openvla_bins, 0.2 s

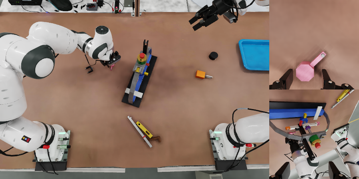R 283 -315 783, -76 46 46, -1 70 -72, 69. L -172 -189 1178, 0 36 93, -81 55 -22, 54. Camera 1046, 0 -36 -93

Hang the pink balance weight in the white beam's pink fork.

128 128 128 128 128 128 202 128 128 128 128 128 128 157
